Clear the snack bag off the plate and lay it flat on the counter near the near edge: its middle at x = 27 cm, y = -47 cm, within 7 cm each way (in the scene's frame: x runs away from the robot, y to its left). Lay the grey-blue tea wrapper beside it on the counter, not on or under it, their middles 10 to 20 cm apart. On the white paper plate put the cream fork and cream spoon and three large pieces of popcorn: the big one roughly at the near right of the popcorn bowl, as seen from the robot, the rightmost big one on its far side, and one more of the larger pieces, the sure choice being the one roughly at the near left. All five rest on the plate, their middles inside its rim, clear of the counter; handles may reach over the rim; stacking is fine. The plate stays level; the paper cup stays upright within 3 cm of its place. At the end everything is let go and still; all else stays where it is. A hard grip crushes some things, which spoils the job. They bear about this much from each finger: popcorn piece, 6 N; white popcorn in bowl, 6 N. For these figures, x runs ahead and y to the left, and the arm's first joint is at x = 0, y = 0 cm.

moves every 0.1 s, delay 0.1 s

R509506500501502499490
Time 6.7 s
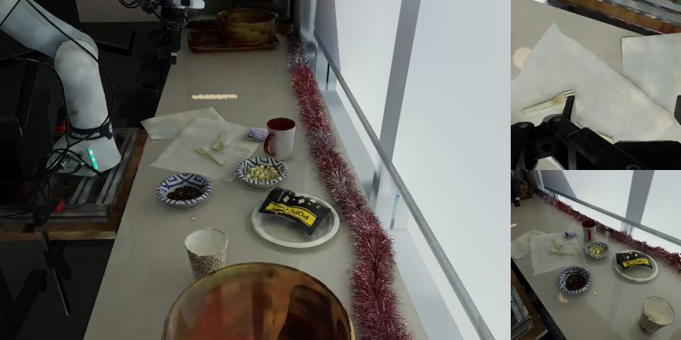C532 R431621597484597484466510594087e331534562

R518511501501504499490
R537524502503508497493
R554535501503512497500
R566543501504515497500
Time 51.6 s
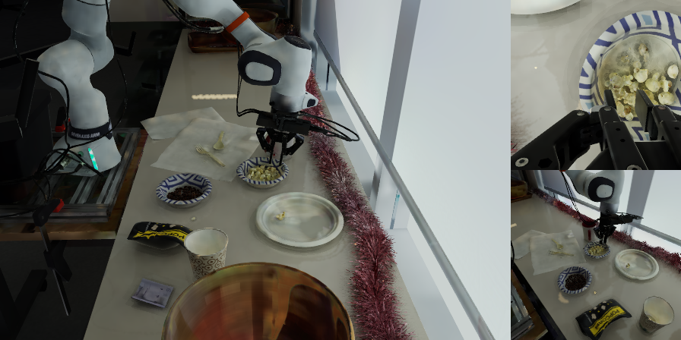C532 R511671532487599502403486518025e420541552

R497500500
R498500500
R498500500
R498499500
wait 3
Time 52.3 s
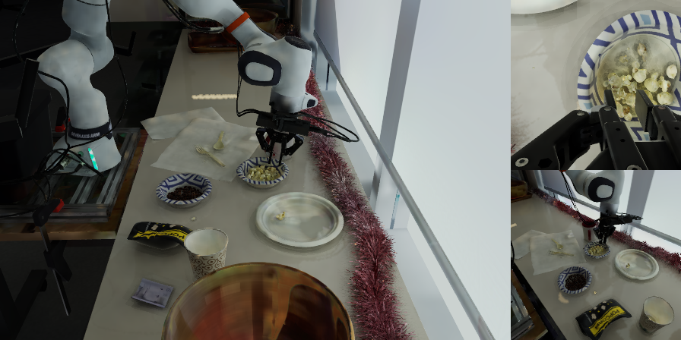C532 R510671532486599502403486518025e420541552

hold
R501506500500499500500
R502513501
R502517501
R503519501
R504519500
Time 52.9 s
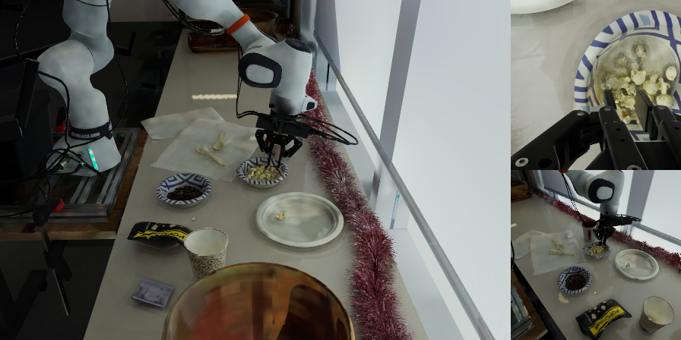C532 R509674532484599502403484518025e421542552

R506518500
R506513500
R506508499
R506506499
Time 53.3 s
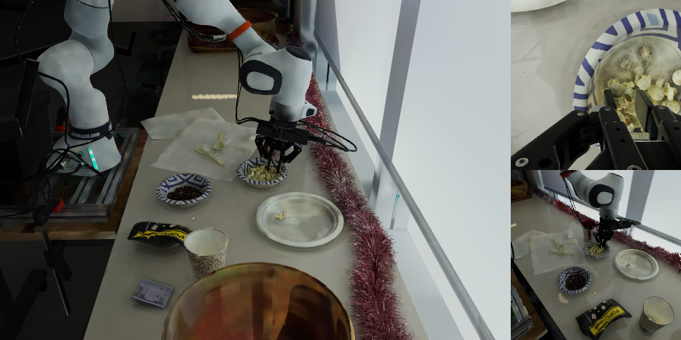C532 R509678532484599503403483517025e423544551

R505505499
R504506500
R504508500
R504507500
R503507500
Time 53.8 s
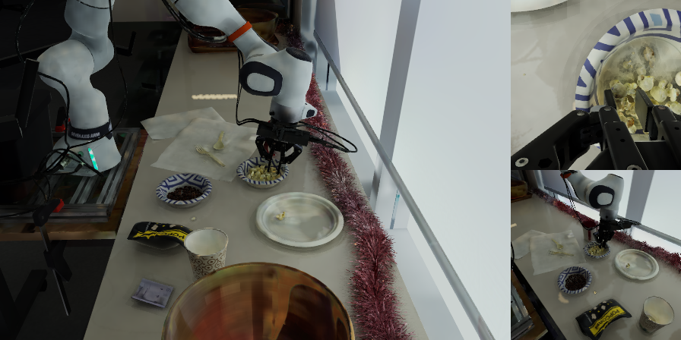C532 R510678532484599503403484517025e423544551

R502507500
R501507500
R499508501
R498508501
R498508501
R498508501
R498508501
R498508501
R497507501
R496506501
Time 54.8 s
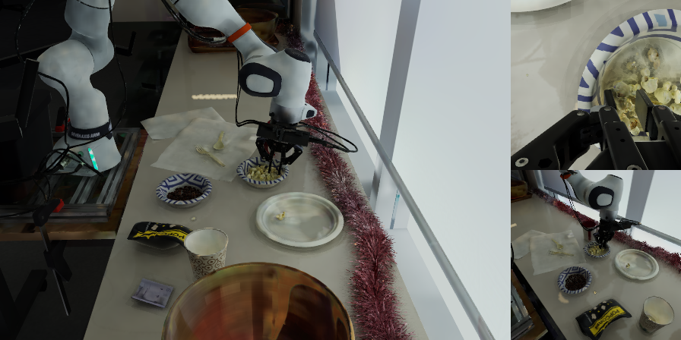C532 R511679532486599502402486517025e423544551

R495505502
R494505502
R494505502
R494505502
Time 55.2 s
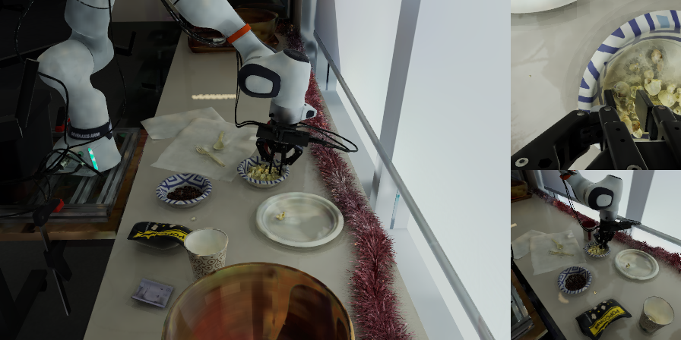C532 R511679532487599502402487517025e423544551

R494504503
R494504503
R494504503
R497501502
R500497502
R500496502
R500494502
R500494502
R500494502
R500494502
R500494502
R500494502
R500495502
R501495501
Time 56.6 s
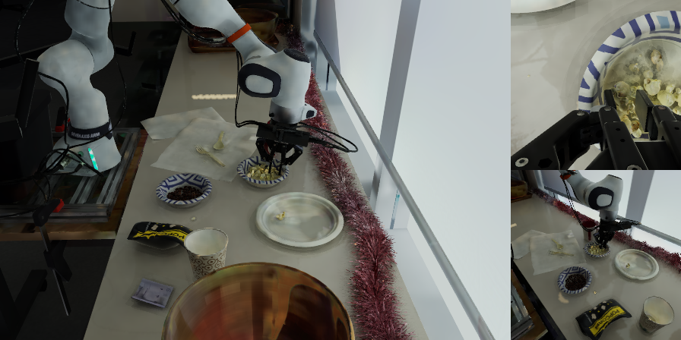C532 R510679532486599502403486517025e423544551

R502496501
R503496500
R503497500
R502497500
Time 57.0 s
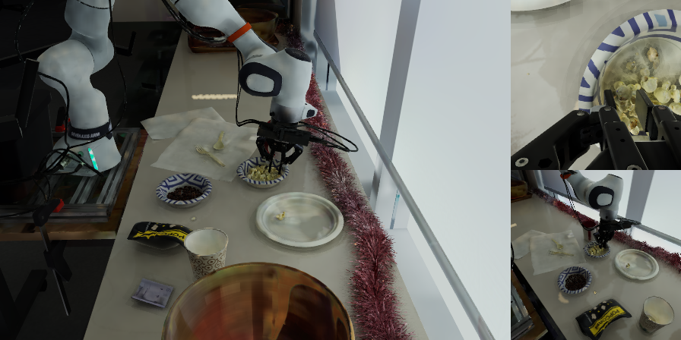C532 R511678532485599502403485517025e423544551

hold
hold
hold
hold
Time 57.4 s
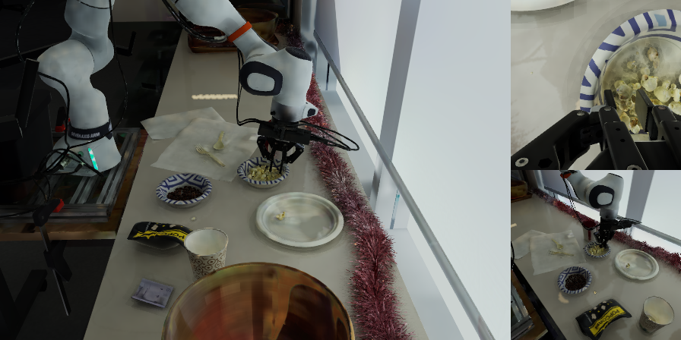C532 R511678532486599502403486517025e423544551

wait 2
R499502500
R499503501
R499504501
R499505501
R499505501
R499505500
R499506500
R499507500
R499507500
R500507500
R501507500
R502506500
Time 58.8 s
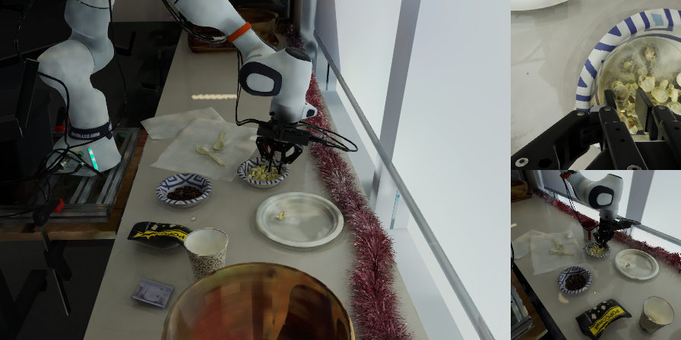C532 R510678532485599502403485517025e423544551

R501507500
R501508500
R501508500
R501508500
R501508500
R501508500
R501508500
R501507500
R500506501
R500506502
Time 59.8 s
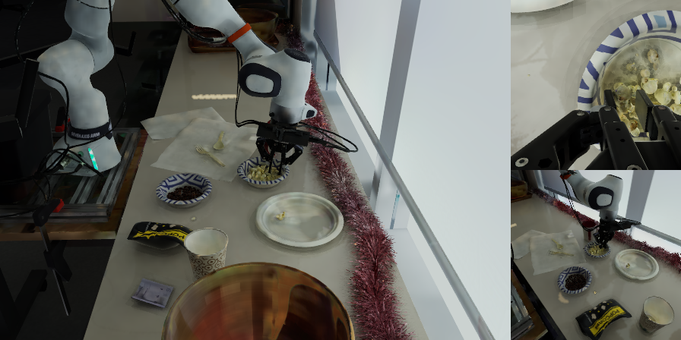C532 R511679532486599502403486517025e423544551

R499505502
R498505502
R500503501
R502498500
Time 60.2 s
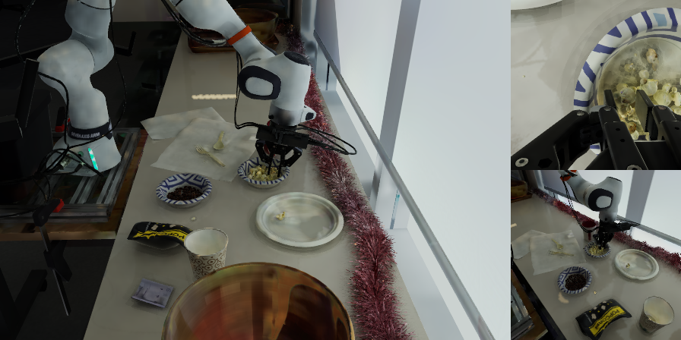C532 R510681532485599502403485517025e424545551

R502498499
R502498499
R502498499
R502498499
R502498499
R502498499
R502498499
R502498499
R502498499500499500495
R502498500500499500495
R501499500
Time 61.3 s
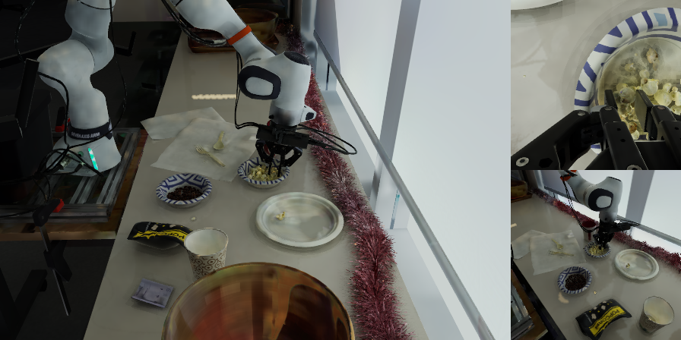C532 R510680532486599502403486517022e424545551

hold
hold
hold
hold
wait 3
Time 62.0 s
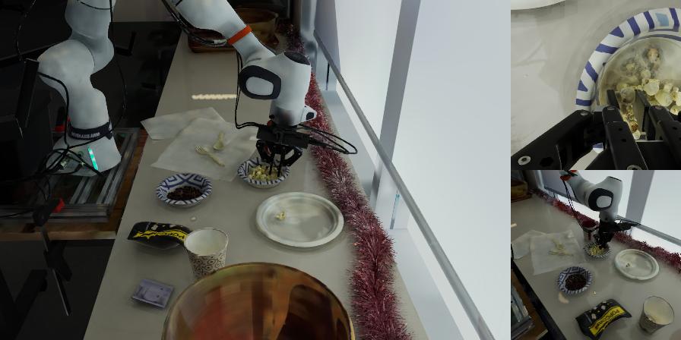C532 R510680532486599502402486517020e424545551

R500494500
R500490500
R500479500
R498469500
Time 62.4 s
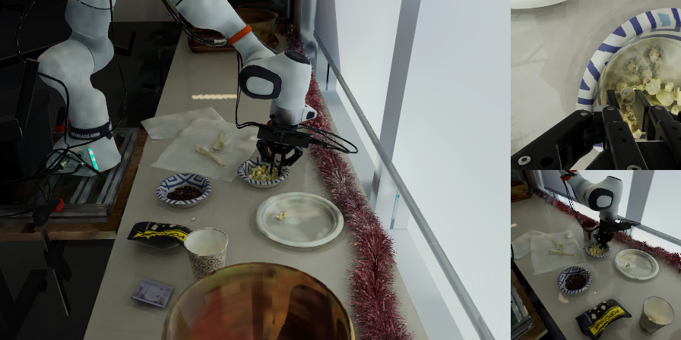C532 R511680532486599502402486516020e423544551

R497464500
R495462501
R493470501
R492479502
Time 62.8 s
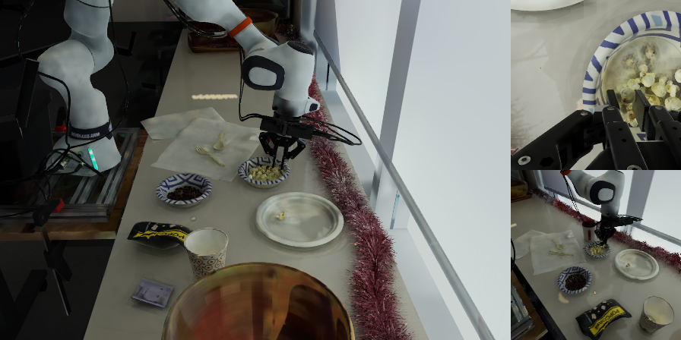C532 R513672532486599501402486516020e422543552

R491487502
R491492502
R491493502
R492493502
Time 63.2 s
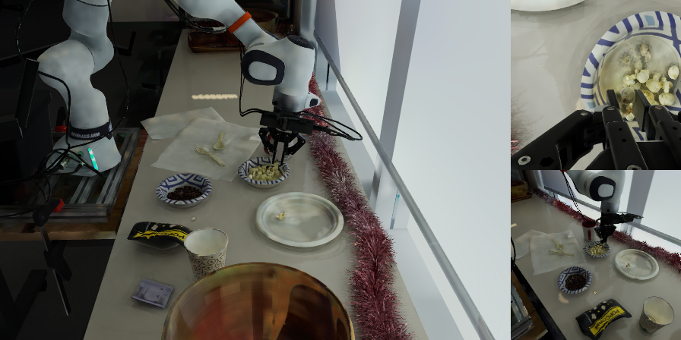C532 R512670532486599502402486516020e420542552

R493494501
R495495501
R496498500
R498500500
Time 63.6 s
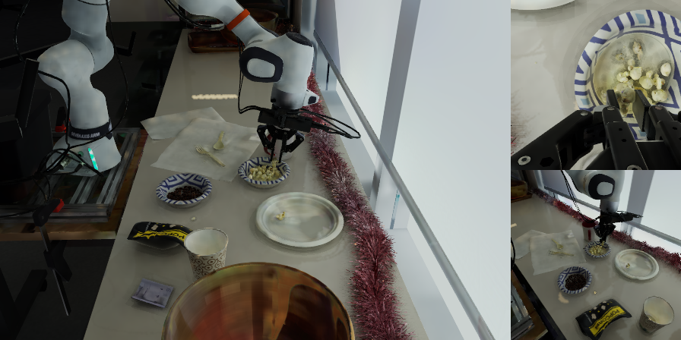C532 R511669532485599502402485516020e419541553

hold
R501502499
R502502499
R502501499
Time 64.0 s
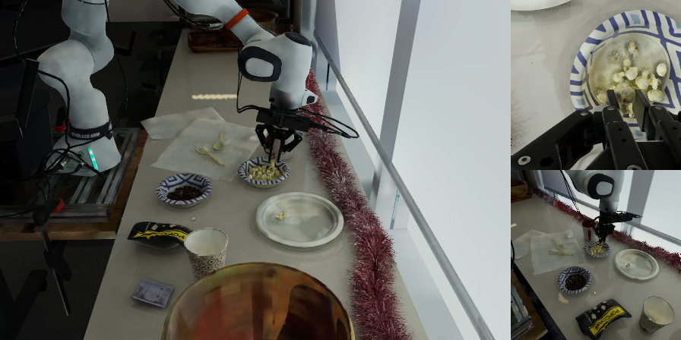C532 R510669532485599502403485517020e418540553

R503501500
R503501500
R503501500
R503501500
R502501499
R502501499
R505495494
R507489489
R517487469
R525488450
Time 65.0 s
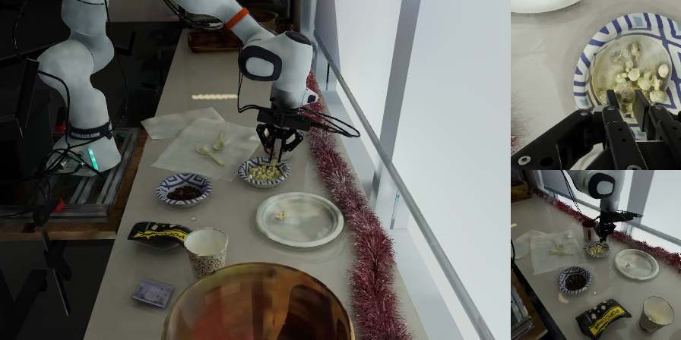C532 R512667530487599502402487516020e419541551

R533493433
R539500423
R539513427
R538523434
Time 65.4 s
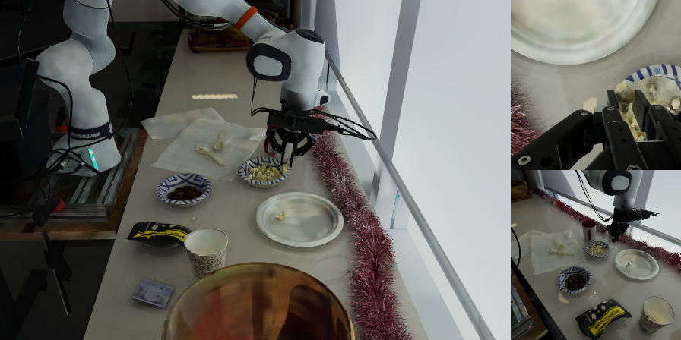C532 R520662510488599502402488517020e423547546

R531538453
R525548469
R517546484
R511538492
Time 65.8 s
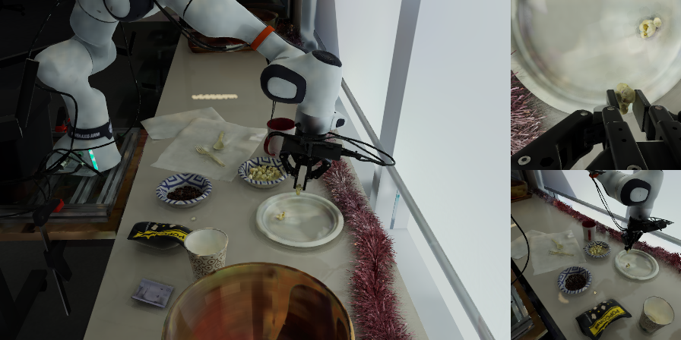C532 R525672499487599503402487517020e430556539

R509523495
R507510495
R507503495
R505500496
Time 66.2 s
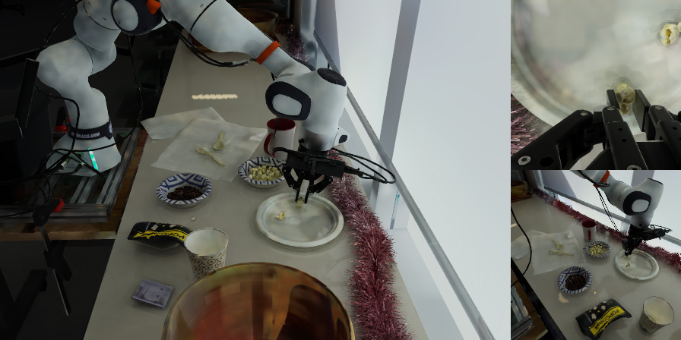C532 R527679498486599504403486517020e434562537

R504501496
R503502497
R502503497
R501503498
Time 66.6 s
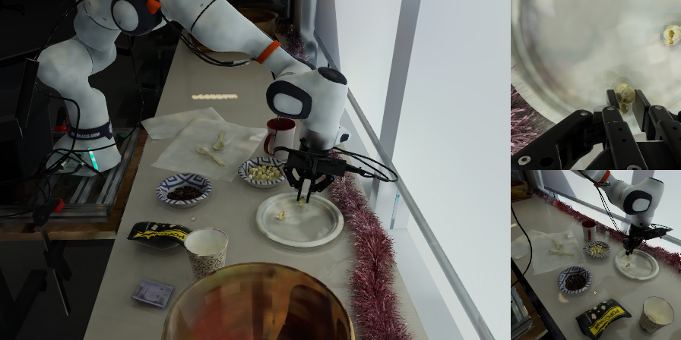C532 R528679498487599504402486517020e434563537

R500502498
R499501498
R499500498
R499499499
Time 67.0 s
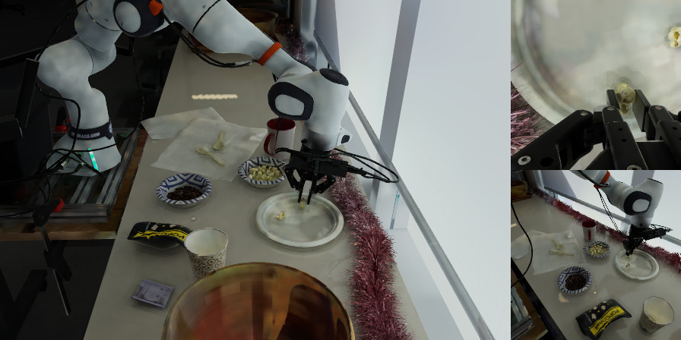C532 R528680497486599502402486516020e435564538

R499499499
hold
R498499501
R498499501
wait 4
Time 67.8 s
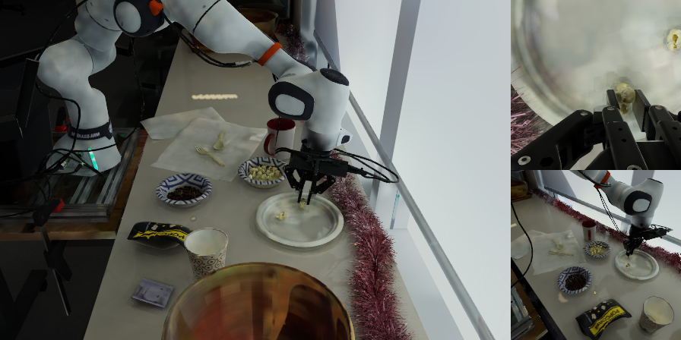C532 R528679497485599502402485516020e435564538

R500499501500501500510
R500499501500501500510
R500499501500501500507
hold
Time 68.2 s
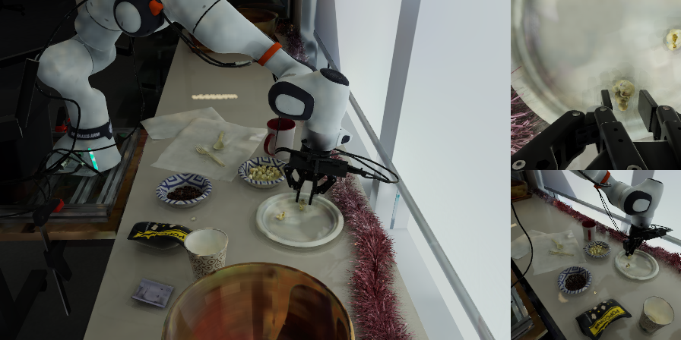C532 R528679497485599502402485517030e435564538

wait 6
R498490503
R497480505500501500500
R484472519501506502500
R470468533501510504500
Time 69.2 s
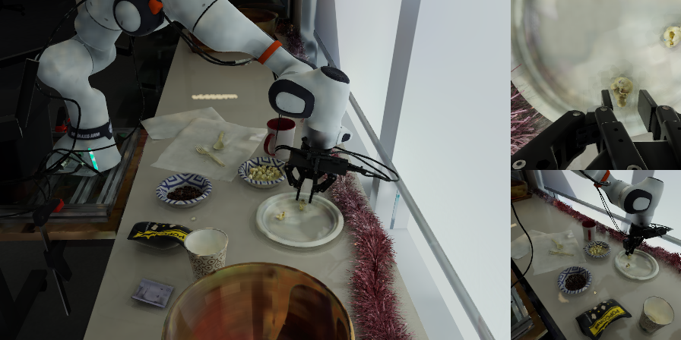C532 R528676498485599502403485519030e434561539

R454473548502515506500
R442479559503517507500
R434484566504519507500
R430486567505520507500
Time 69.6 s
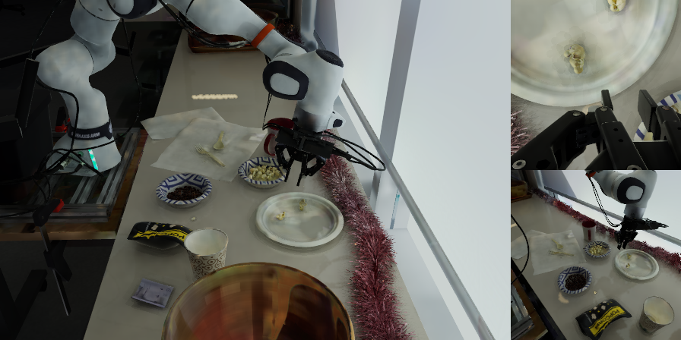C532 R517670511478597505408478533030e428552544

R430491565505520506491
R432496562505519505491
R448507546504515503494
R463517532503511500500
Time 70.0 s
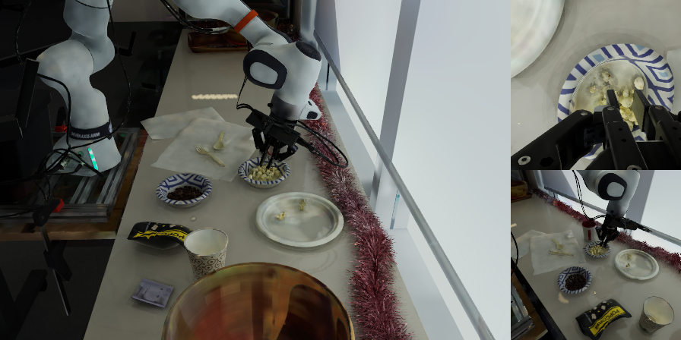C532 R502668526472595512416469546020e421543549

R480516517502507498500
R490512509502505497500
R497506506502503497500
R501502504502503496500
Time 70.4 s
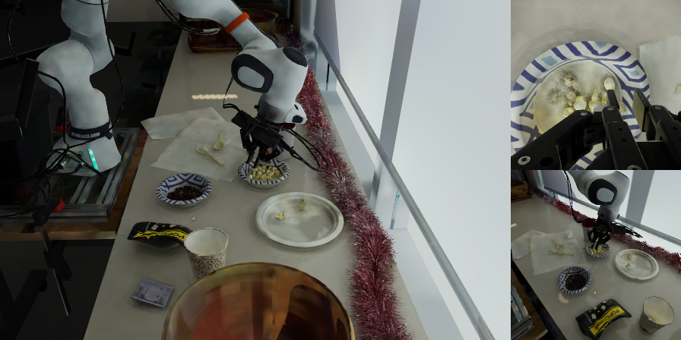C532 R494672532470594514420467550020e418540551

R502501503502503496500
R502501503502502496500
R500500502501502497500
hold
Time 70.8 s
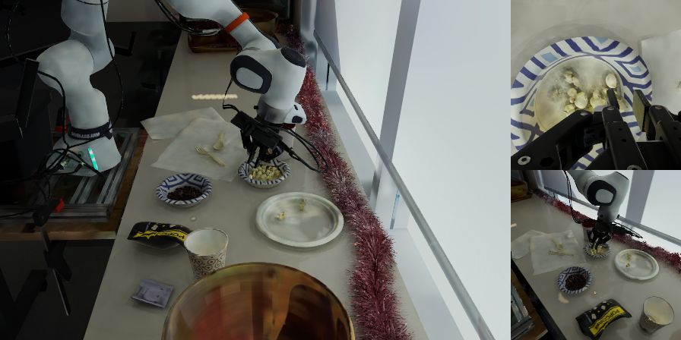C532 R495672533472595516420468551020e418540551

R498499500
hold
hold
hold
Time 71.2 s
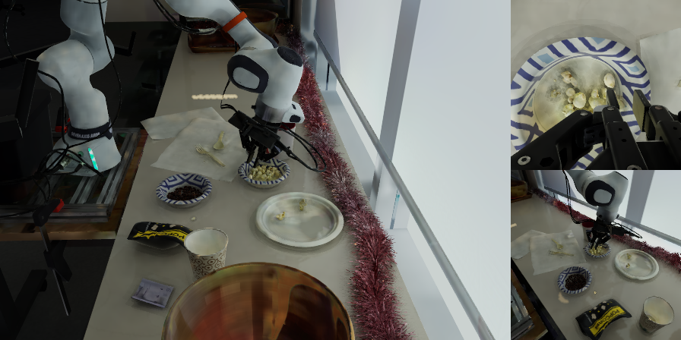C532 R494672533474595516421469552020e417539551

hold
hold
R500509499
R500517499
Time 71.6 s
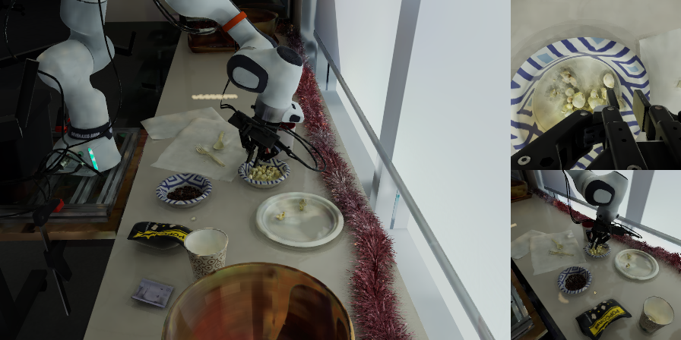C532 R494672533474595516420469552020e417539551

R500521499
R501523499
R502522499
R503521499
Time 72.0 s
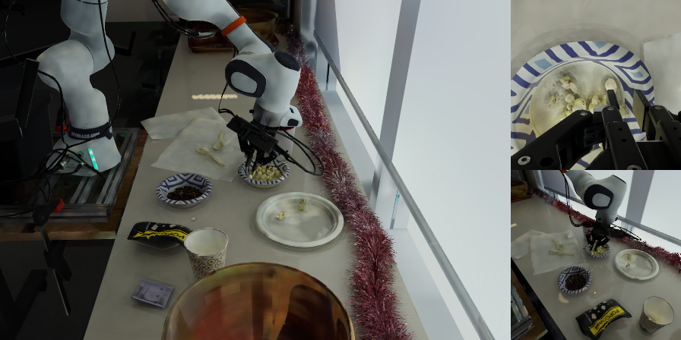C532 R493676533474595516420470552020e417540551

R504516499
R504512499
R506508497
R509505496
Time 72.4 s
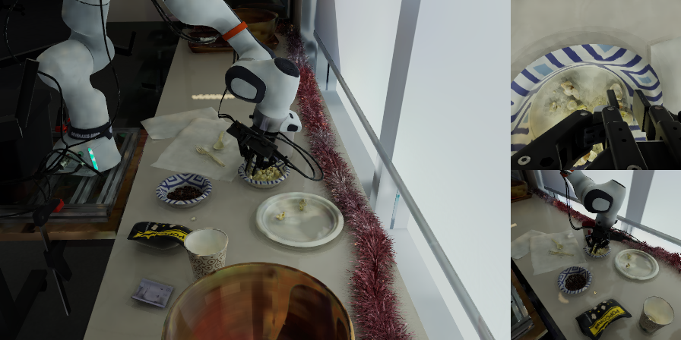C532 R493679533474595516420469552020e419541550

R511505495
R513505494
R515505494
R515506494
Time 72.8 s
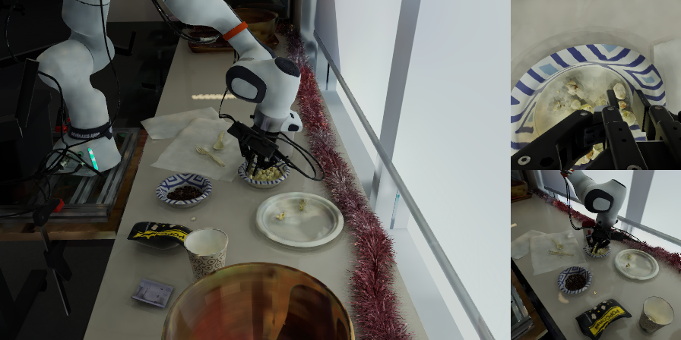C532 R495679532475595516420470552020e419542550

R512506495
R509506496
R507506497
R506505498
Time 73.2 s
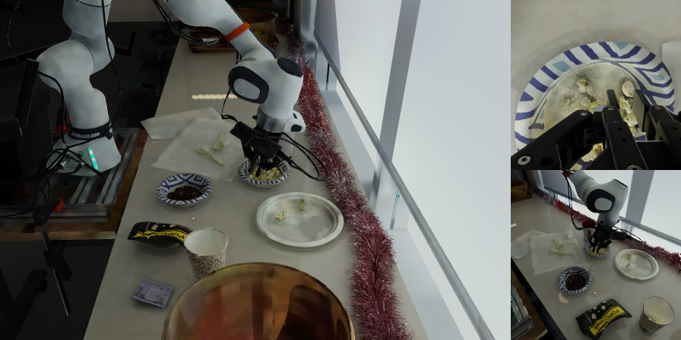C532 R496679531475596516420471552020e420542550

R506505498
R504504498
R503503499
R501502499
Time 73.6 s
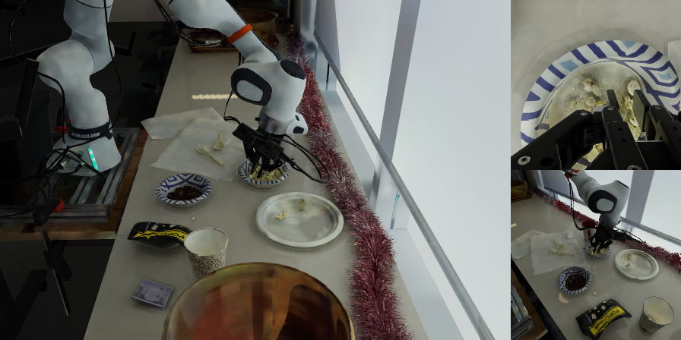C532 R498680531474595517420469552020e422544549

hold
hold
hold
hold
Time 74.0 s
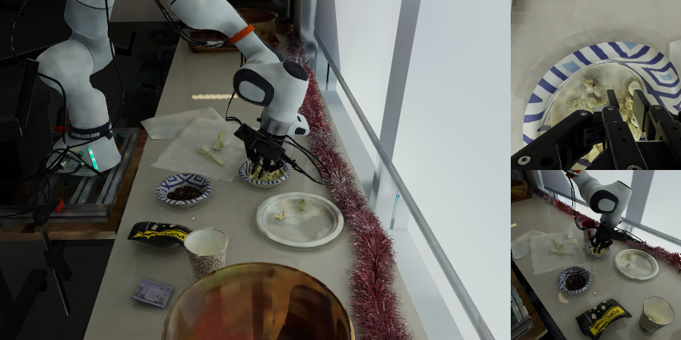C532 R498680531473595517420469552020e422544549

hold
R498501501
R497501501
R497501501
R497501501
R497502501
R497503501
R497504501
R498504501
R498504501
R499504501
R500503501
R502503500
R503502500
R505502499
R505502499
R505502499
R505502499
R505502499
R505502499
R504502499
R503502500
R502502500
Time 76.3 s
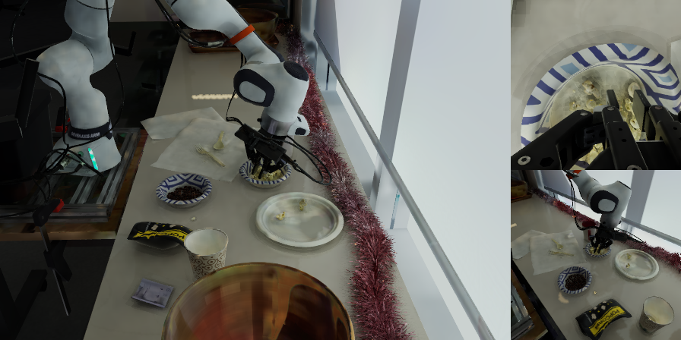C532 R498680531473595516420469551020e423545549

R501502500
hold
hold
R500497500
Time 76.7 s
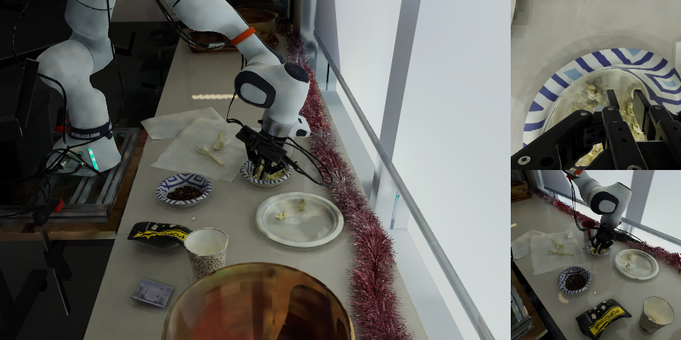C532 R499681531473595517420469551020e423545548

R500497499
R500496498
R500496498
R499496499
R499497499
R499497499
R499497499
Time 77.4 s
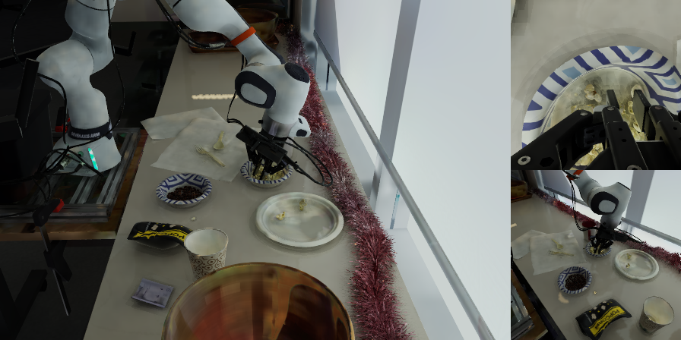C532 R499681531474595516420469551020e424545548

R499497500
R499497500
R498497501
R498497501
R498497501
R498497501
R498498501
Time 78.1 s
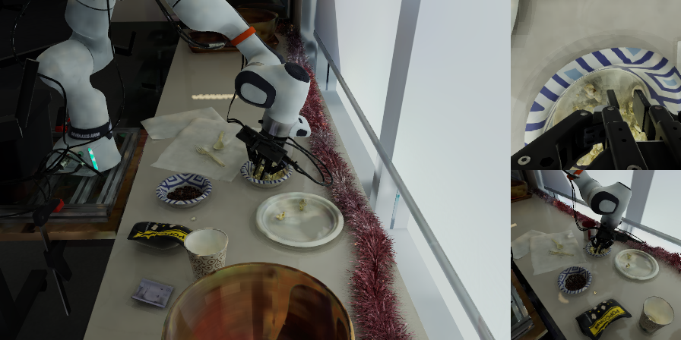C532 R499681530474595516420469552020e423545548

R498499501
R497499502
R497500502
R497500502
R498500503
R500499504500499501500
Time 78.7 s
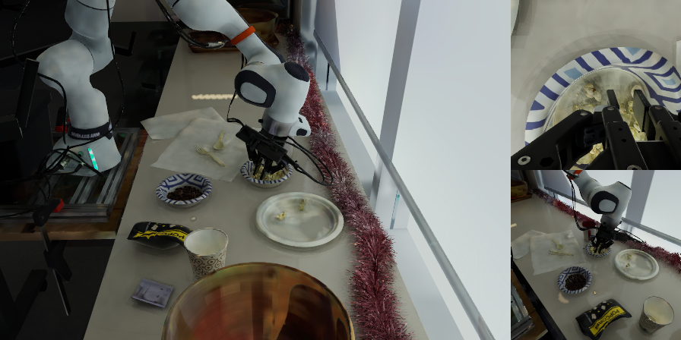C532 R499681530474595516420469552020e423545548

R501499506
R503499507
R504499507
R505499507500498500500
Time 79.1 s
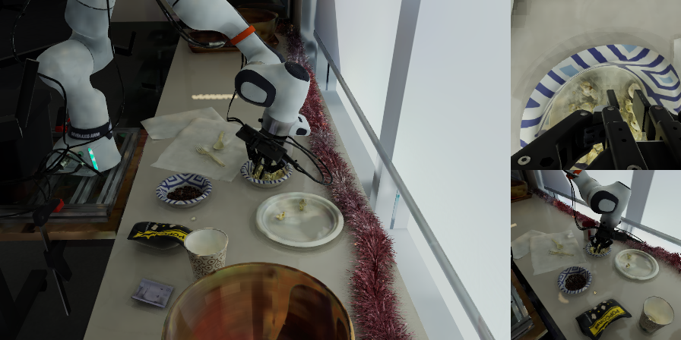C532 R499681531473595516420469551020e423545549

R504499505
R504499503
R503500502
R503500501
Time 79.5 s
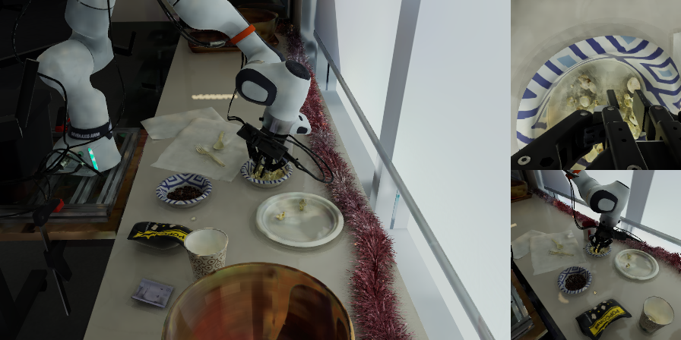C532 R499680533473595516419469550020e423545549

R503500501
R503500501
R503500501
R503500500
R502500499
R502500499
R501501498
